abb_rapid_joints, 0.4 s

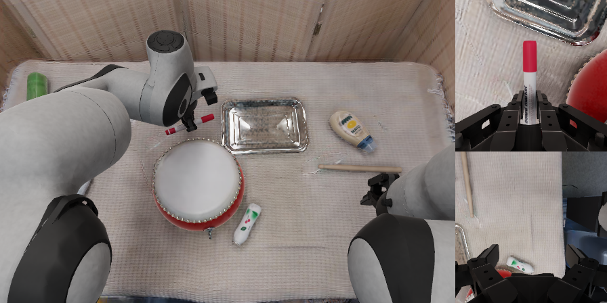R joints 0 -41 0 -154 1 112 45, 326 -249 309, -1 1 -100, -100 2 1, 85. L joints -7 34 -5 -104 3 137 8, 641 125 78, 0 -1 -100, -91 -41 0, 15. Camera 224 -11 873, 39 3 -92, 4 -100 -1
T_ROB_R: MoveAbsJ [-0.3,-41.2,-0.3,-153.6,0.7,111.8,45.2], vmax, fine, tool0;
T_ROB_R: g_MoveTo 84.9;
T_ROB_L: MoveAbsJ [-6.6,33.8,-4.8,-103.7,3.4,137.3,8.0], vmax, fine, tool0;
T_ROB_L: g_MoveTo 14.9;

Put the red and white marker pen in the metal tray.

T_ROB_L: MoveAbsJ [-10.6,38.3,-6.0,-96.7,5.1,134.7,7.7], vmax, fine, tool0;
T_ROB_L: g_MoveTo 0.0;
